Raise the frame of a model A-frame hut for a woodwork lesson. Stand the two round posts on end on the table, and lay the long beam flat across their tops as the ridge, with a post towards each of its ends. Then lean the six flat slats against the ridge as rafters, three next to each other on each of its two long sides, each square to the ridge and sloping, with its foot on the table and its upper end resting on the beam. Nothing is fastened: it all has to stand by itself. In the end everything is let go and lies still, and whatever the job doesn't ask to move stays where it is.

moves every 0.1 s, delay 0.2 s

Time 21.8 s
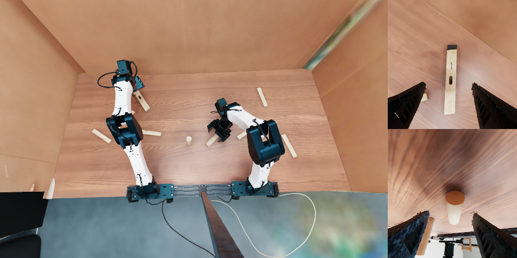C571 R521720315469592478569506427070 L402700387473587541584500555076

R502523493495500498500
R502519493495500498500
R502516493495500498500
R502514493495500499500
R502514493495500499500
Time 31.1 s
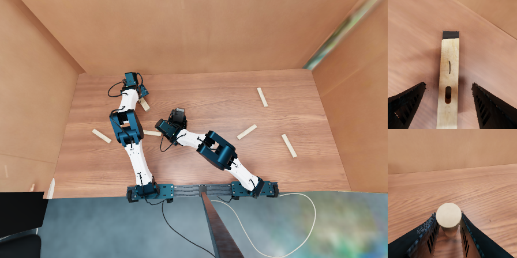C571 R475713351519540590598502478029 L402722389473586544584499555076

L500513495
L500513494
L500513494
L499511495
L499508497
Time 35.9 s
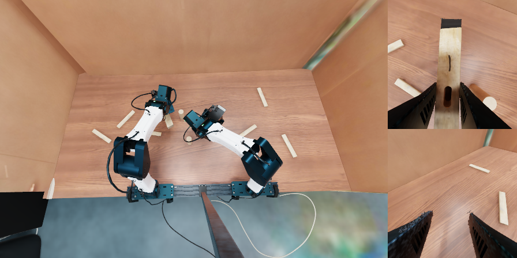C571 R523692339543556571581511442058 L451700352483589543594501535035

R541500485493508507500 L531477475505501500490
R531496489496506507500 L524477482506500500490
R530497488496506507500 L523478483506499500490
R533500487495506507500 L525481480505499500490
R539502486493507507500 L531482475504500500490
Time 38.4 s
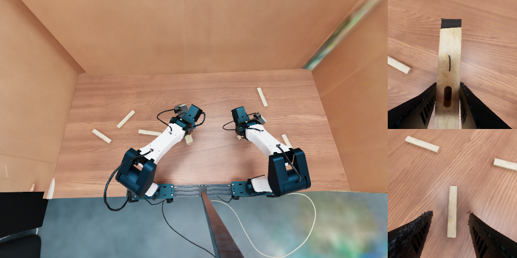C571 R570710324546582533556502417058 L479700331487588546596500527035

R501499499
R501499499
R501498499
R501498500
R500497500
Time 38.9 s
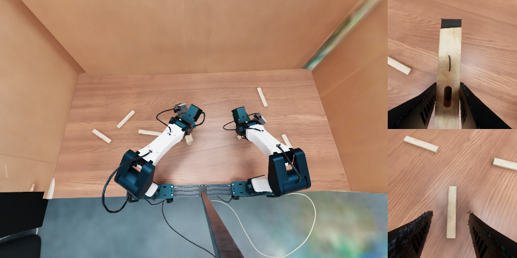C571 R571710324546583533556502417058 L479699331487587548596499528035

R500497500
R500497500
R500497500
R500497501
hold
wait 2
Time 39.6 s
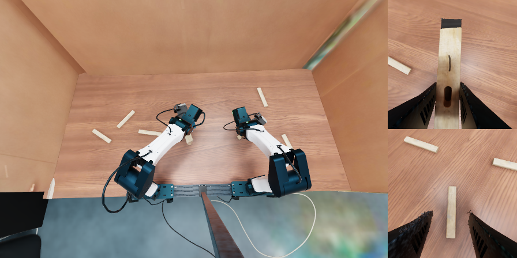C571 R571710324546583533556502417058 L479699331487587548596499528035

R501513501 L501504500
R501525501 L501507500
R502533498 L501509500499501500490
R502533494495500499500 L500510500
R502529494495500499500 L500511499
R501524496496500499500 L500513499
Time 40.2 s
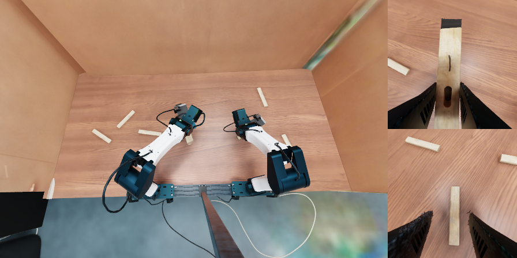C571 R571715325545582536556506417058 L479700332487586549596498528035

R501523496496500499500 L500514499
R501521495496500499500 L500514499
R501516495496500499500 L500514498497501502490
R501515496496500499500 L500512498497501502490
R501516497497500499500 L500512498497501502490
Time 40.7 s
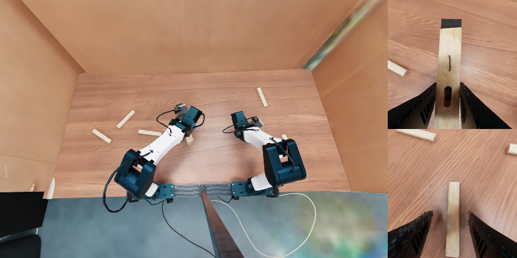C571 R571721325545582535556505417058 L480701332488586550596497528035

R501518496496500499500 L499511499497501502490
R501518494496500499500 L499511499497501502490
R501515495496500499500 L499509499497501502490
R501512495497500499500 L500505499
R501510496497500500500 L500503500
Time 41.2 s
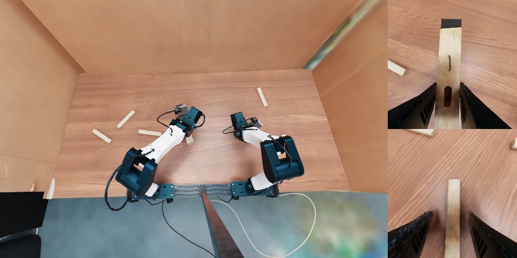C571 R571724325545582535556505417058 L480703332488586549596498528035

R501509496497500500500 L500503500
R501509496497500499500 L500503500
R501509496497499499500 L500503500
R501507497 L500503500
R500504498 L500503500
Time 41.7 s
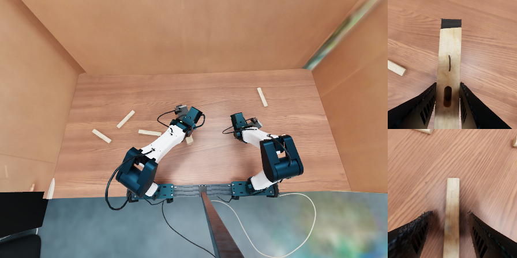C571 R571725325545582535556504417058 L480703331488587549596499527035

L500503500
L500503500
L500503500
L500503500
R500500500500500500460 L500503500499500500540
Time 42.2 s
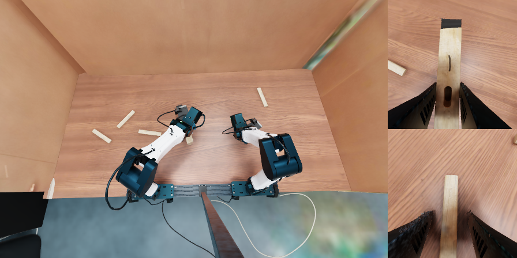C571 R571727324546583533556502417058 L480703331488587549596499527035

R500500500500500500460 L500503500499500500540
R500500500500500500465 L500502500499500500538
R500500500500500500477 L500497500501500499508
R499493503502500501477 L499489501503500498500
R499486505504500501477 L498482502505499498500
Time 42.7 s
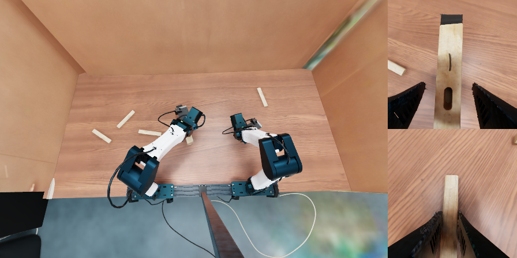C571 R571727324546583533556502417024 L479705331487587547596500527079

R495469507505501503490 L497466503510498497500
R491452510505501505490 L495450505515498495500
R475447517504503511490 L485445505515496495476
R461449524504505517490 L476450503513494496476
R455462521502506520490 L463468500506493497489
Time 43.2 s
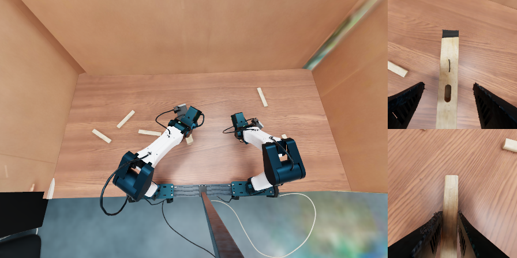C571 R572723321546584529556498417024 L480699332489585552596496527080

R454471518501507522490 L453482498500492498500
R456479514499507521490 L452491496497493498500
R456485511497506520490 L456495494496494496500
R456487509496506519490 L458497493495495495500
R456487509495506519490 L458497492494495495500
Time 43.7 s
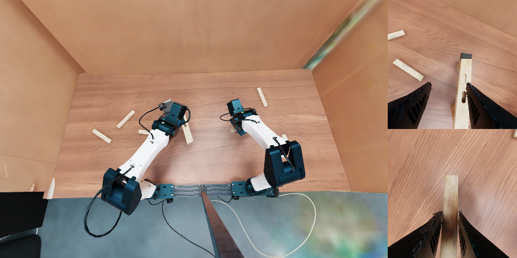C571 R557709327528593523550506414024 L464686333487581557593490536057

R467488508497505515490 L472497493496498496500
R466489508497505515490 L473497494497498495500
R464488506496504515490 L469497494497498495500
R458488508495504517490 L460498493495496495500
R466489506496504514490 L473497494497498496500
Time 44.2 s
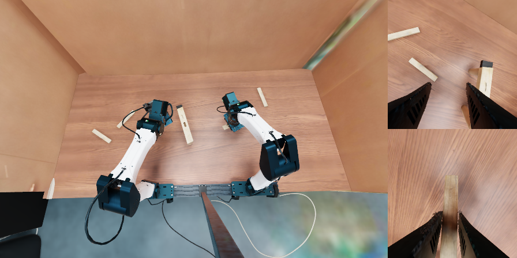C571 R545706329512598514544508411024 L449687332486586549589489545057

R466490506496504514490 L474496496498498495500
R463489505495505515490 L470496497498498495500
R457488506494505517490 L460496497496496495500
R466490504495504514490 L473494500498498496500
R465491504495504515490 L474494503499499496500
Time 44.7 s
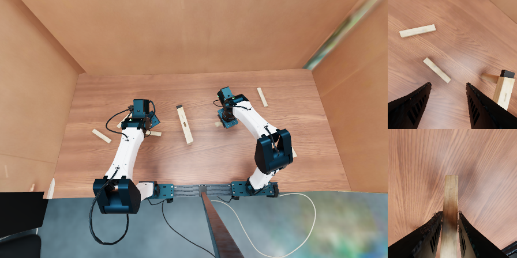C571 R533704331497600507540508408024 L433690328486590541584489553057

R462491504494504516490 L470495503498498496500
R456490505493504517490 L461496502497496496500
R465490502494503514490 L473495503499498496500
R465491502494504514490 L473495503499498496500
R463491503493504515490 L468495503499497496500
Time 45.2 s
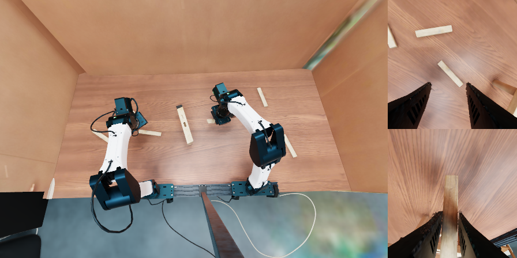C571 R521704333481598500535507407024 L419692326487594533580491559057

R457492504492504517490 L459497503498495496500
R465493501493503514490 L471496503499497497500
R465496499494503513490 L471495503499498497500
R463498500494504513490 L467496502499497497500
R458501501494504514490 L458498502498495496500
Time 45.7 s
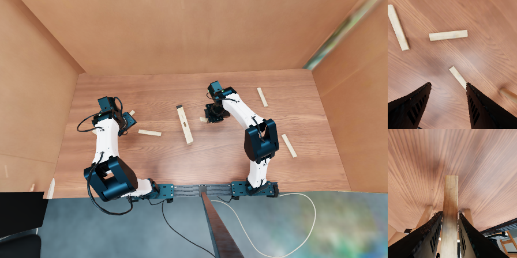C571 R511704334467594493531504405024 L406694325489596526576491565057

R466498501495503512490 L470497502499497497500
R473498499496502509490 L470497503499497497500
R477497500498502507490 L466497503499496497500
R476500500499501506490 L457500502498494497500
R481500499499501504490 L469499501499496498500
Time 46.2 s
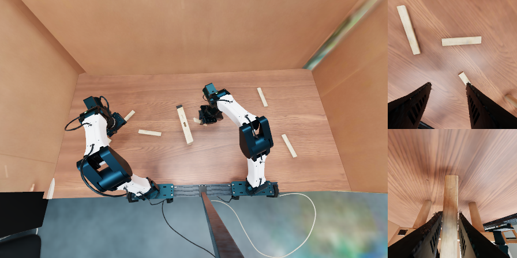C571 R501708334458590489528501404024 L393696324492598519571492570057

R487498498498501503490 L469499501499496498500
R491496498498501503490 L465499502498496498500
R492496499499501503490 L455502501498494497500
R492496499499501503490 L467502500499495498500
R492496498498500503490 L467501500499495498500
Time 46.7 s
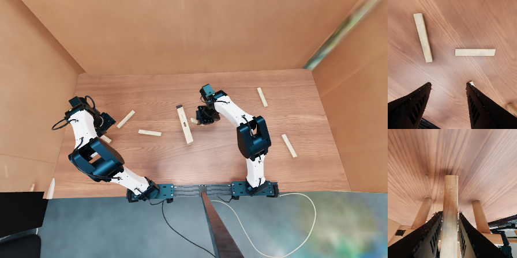C571 R498709334456589490527502404024 L378698324494599512566494575057

R494496498 L465500500498495498500
R495497499 L456504500497494498500
R497496501 L466504498498495499500
R498496502 L471506498498496500500
R499498501 L474504499498496500500
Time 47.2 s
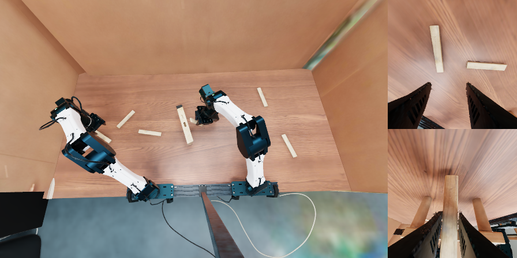C571 R496708333454588488527501404024 L364702323499600506560496580057

L472505499499496500500
L474506496498496500500
L478504496498496500500
L483501498499497501500
L486502498
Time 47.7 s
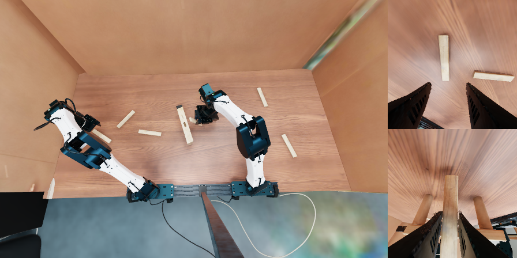C571 R496708334453588489527502404024 L356706323501600503557497582057

L489503497
L489504497
L489505496
L488506497499498501500
L488504498
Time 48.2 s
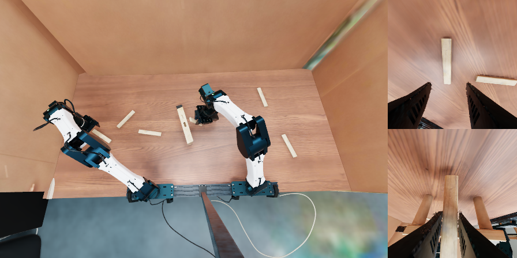C571 R496708334453588489527502404024 L354708322502600501556498583057

L490501498
L492498497
L492496497501498502500
L492496497
L493496497
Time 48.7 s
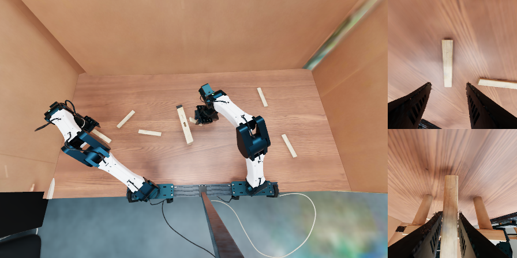C571 R496708334453588489527502404024 L353711322503600500556498583057

L493496498
L495496500
L497496501
L498497501
L499498501
L499498501
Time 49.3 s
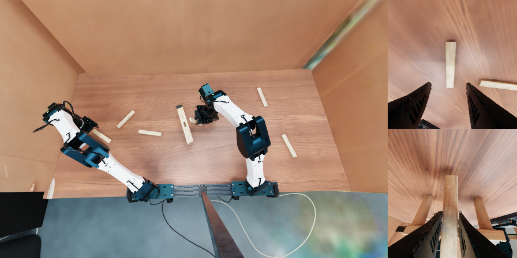C571 R496708334453588489527502404024 L351711321502600501555499584057

L499498501
hold
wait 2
R496504498 L501509500
R492508496 L501519499
R491512495 L505529496
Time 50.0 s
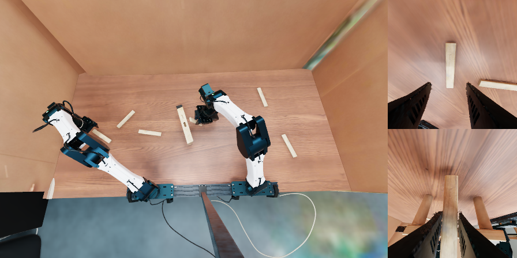C571 R495708334453588489527502404024 L350710322501600502555498584057

R493514496 L509531492497499497500
R498513496498502499490 L508522493497499497500
R501510497498502498490 L508520493497499497500
R502507498 L506520495497499497500
R502506498 L508522494497499497500
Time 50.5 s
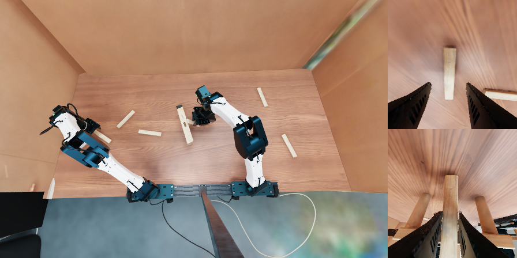C571 R492710333453587488528503404024 L349718322499600503555498584057

R502505498 L508523494497499497500
R502505498 L510522492496499496500
R502505499 L510520492496499496500
R502503499 L509521493497499496500
R501502500 L509523493496499496500
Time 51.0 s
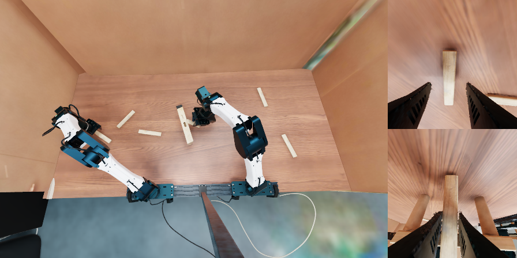C571 R492711332453588488527501404024 L349721323497600504555498584057

L509524493496499495500
L510523493496499495500
L510521493496500495500
L510518493497499496500
L510517493497499496500
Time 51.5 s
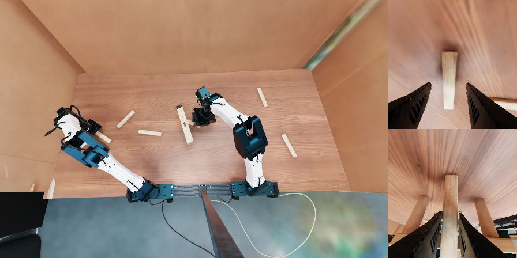C571 R492711332454588488527501404024 L349723323497600503555499584057

L510516493497499495500
L509514493497499496500
L508512495497499496500
L506510496498500497500
L504506498
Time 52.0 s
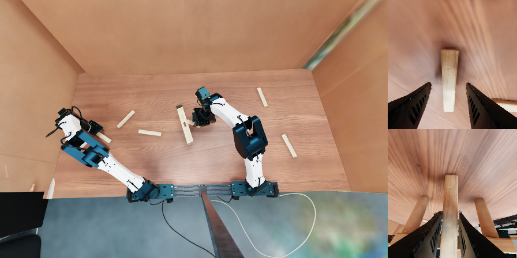C571 R492711332454588488527501404024 L350726322499600502555499584057

L503502499
hold
hold
hold
R500500500500500500526 L500499500500500500460
R500500500500500500526 L500499500500500500460
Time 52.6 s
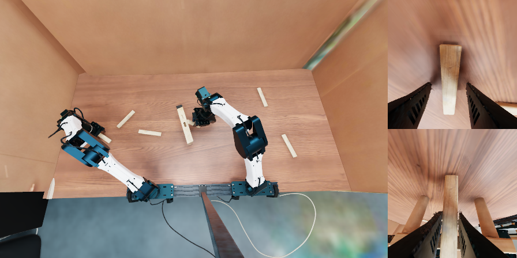C571 R492711332454588488527501404024 L351728321501600501554499584057

R500500500500500500520 L500499500500500500465
L500499501500500500477
L500499501500500500477
L499499501500500500477
L499499501
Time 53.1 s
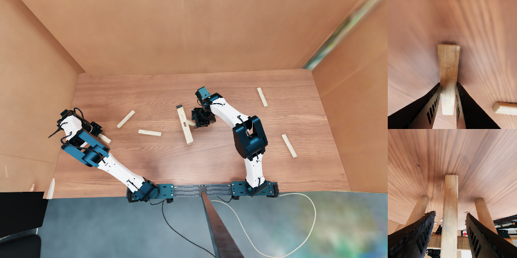C571 R492711332454588488527501404048 L351728321501600501554499584023

L499499502
R505496501502501498500 L497492503501500502490
R510491502504501495500 L496486504502500503490
R521480505509502490500 L497470505504501504490
R530468508513502486500 L498455507506503505490
R538461506515499487509 L505450510510507505490
R542459505515494490509 L510448513513512506490
R539467502512493492500 L515456511513513503490
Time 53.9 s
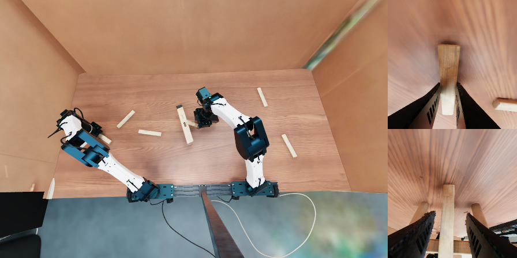C571 R498711332463593492526502403051 L352726320502600500555499584023

R542476500509489495500 L520469510512515501490
R544480495506485496500 L525478510512517500490
R547480492505482498500 L529479510512518500490
R532480496506486500500 L522477511511515501490
R531480496507484500500 L521475513512515501490
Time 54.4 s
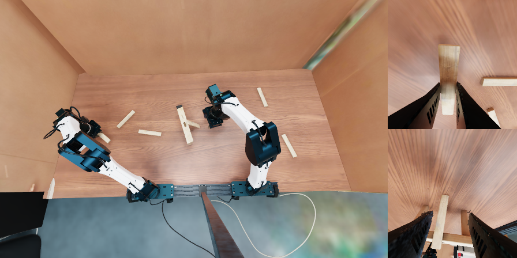C571 R513704331473596495536506407057 L357717321501599511564491576023

R534482492506483500500 L523476512512516501490
R543482490505481500500 L529477512513518501490
R532482494506485500500 L522478512511515501490
R532483494506484500500 L523478512512516501490
R535484491505482500500 L524479511513517501490
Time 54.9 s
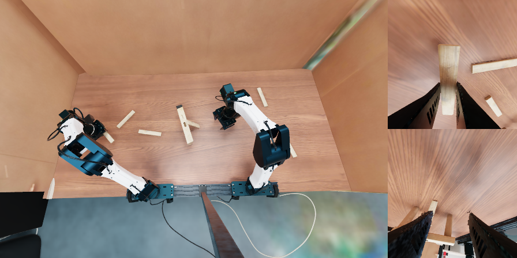C571 R528702328474596492551506414057 L365714323505598520574483565023

R544485490505481500500 L530478511514518501490
R532485494506485500500 L523478511512515501490
R531485493506484499500 L524478511512515501490
R535486490505482499500 L525480511513516501490
R544486489505481499500 L531480511514519501490
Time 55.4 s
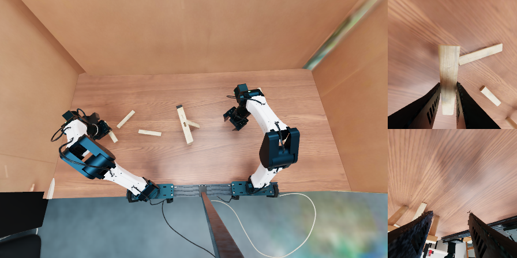C571 R541701325476596489565507424057 L372712324510595528583476551023

R533487493505485499500 L524479511512515501490
R532487492505483499500 L524479511512516501490
R535488489505482499500 L526480511513516501490
R544488488505480499500 L531480510515518501490
R533487491505484499500 L525480510513515501490
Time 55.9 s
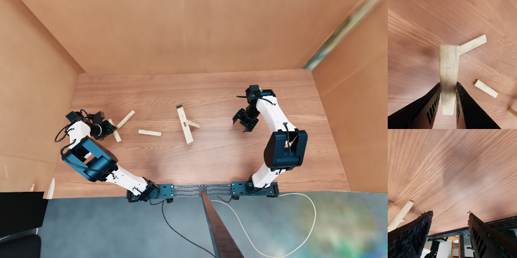C571 R554701322479597485577507437057 L380711326516592535589471536023

R532488491504483498500 L525480510513515501490
R535489489504482498500 L527481510514517501490
R544489488504481498500 L532481509515519500490
R533489490504484498500 L525481509513515501490
R532490490504483498500 L525481509513515501490
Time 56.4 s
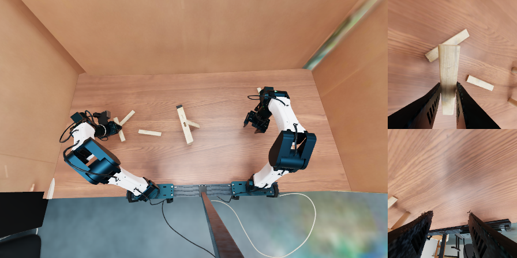C571 R569701319482597483587507451057 L388709327523588540592467519023

R535490489503482498500 L527481510514516501490
R543491486503481498500 L532481510515518500490
R532491489503484498500 L525482508513515501490
R531492490502483498500 L526482508514515501490
R535493489502482498500 L528481508515516501490
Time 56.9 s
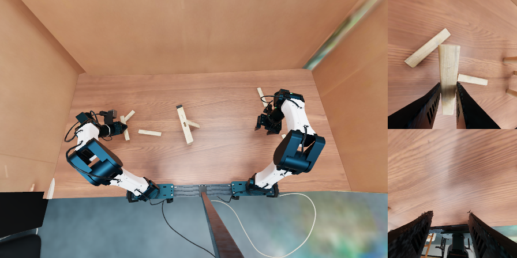C571 R583701315487597482594507467057 L397708329531584544593464502023

R544494487502481498500 L533481508516518500490
R533494491502484498500 L526482508513515500490
R533495493502483498500 L526482507514515500490
R536496494502482498500 L528482507515516500490
R545498493502481498500 L533482507516518499490
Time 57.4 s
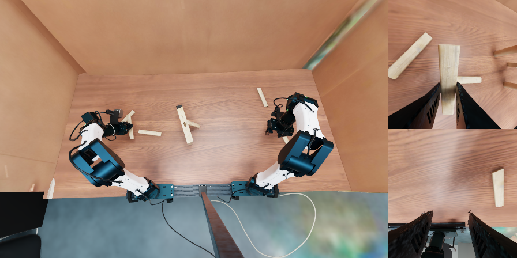C571 R595701311491598480598506482057 L404707330538580547592464486023

R535497496502484498500 L526482507514515500490
R536496498502483498500 L526482507514515500490
R540496498503482497500 L528482506515516500490
R548498496503481497500 L533483506516518499490
R535496496502485497500 L526483506515514500490
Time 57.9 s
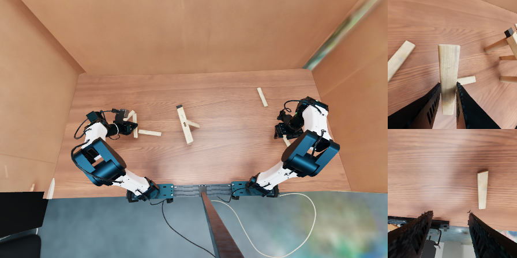C571 R609703307495598478600506502057 L412706331547574547588464468023

R534500497502484497500 L528482506516515499490
R538503498502483497500 L532482506516517499490
R538505495501484498500 L533482505516518499490
R530507496500487498500 L538483506518520498490
R522508500501489498500 L541484505520522498490
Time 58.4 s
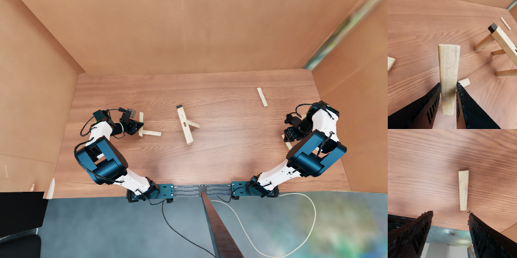C571 R622706304500598480598504519057 L421705333556569546581468450023

R514504502502493498500 L546486505521525497490
R509500499501496499500 L548487505521526496490
R505497498 L548490505521526496490
R504497498 L547493504520526495490
R504497498 L546494505520526495490
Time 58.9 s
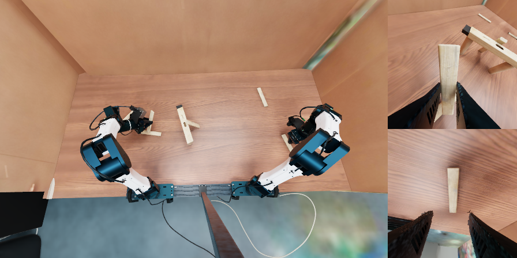C571 R628710304504598481596502529057 L436703335569560541564478426023

R504497498 L543492506521525495490
R503497498 L530488508518518496490
R502498500 L526490508516514496490
R501498500 L524493508514511496490
R501498501 L526496507512511496490
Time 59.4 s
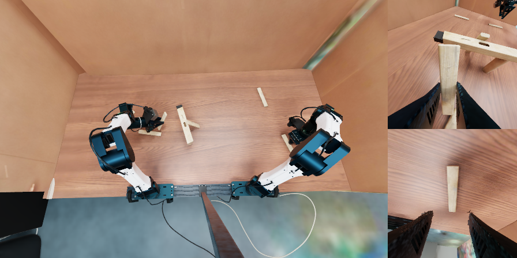C571 R629710303504598481595502530057 L450705335580553529540489409023

R501498501 L523496506510509496490
R501498501 L517494505508507496490
R501498501 L515495504507505496490
R501498501 L513495505506504496490
R501498501 L514496503505504496490
